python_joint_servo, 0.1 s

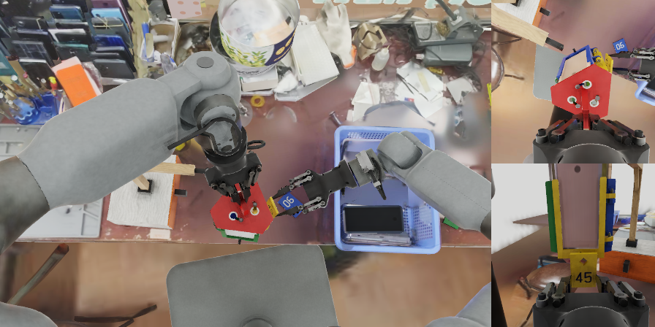R joints -22 32 -47 77 53 30 -69, 335 -89 131, -21 95 -25, 98 21 -1, 39. L joints -66 -74 95 -95 128 24 -77, 321 -9 373, -37 -7 -92, 21 -98 -1, 10. Camera 177 11 1228, 24 -4 -97, -18 -98 0
right.servo_j([-0.381, 0.552, -0.828, 1.348, 0.930, 0.527, -1.209])
right.gripper.move(0.039)
left.servo_j([-1.159, -1.291, 1.656, -1.655, 2.232, 0.419, -1.345])
left.gripper.move(0.010)

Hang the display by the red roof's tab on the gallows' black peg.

right.servo_j([-0.390, 0.541, -0.829, 1.377, 0.920, 0.522, -1.172])
right.gripper.move(0.029)
left.gripper.move(0.000)
